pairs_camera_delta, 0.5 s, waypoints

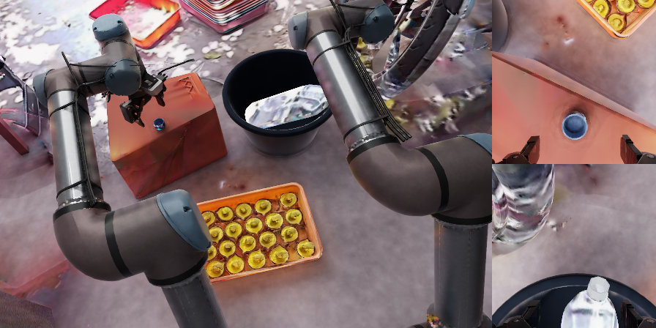R 274 -265 1056, 8 54 84, -32 81 -49, 88. L -284 -147 1061, 9 54 84, -56 73 -41, 87. Camera 1062, -9 -54 -84

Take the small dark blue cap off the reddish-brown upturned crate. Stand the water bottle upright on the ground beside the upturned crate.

R: position x=-4 y=+20 z=-10 rotation rx=-0.7 ry=+3.9 rz=+1.0 grip=-21 | L: position x=+10 y=+5 z=+6 rotation rx=-0.3 ry=+0.0 rz=+0.0 grip=-31
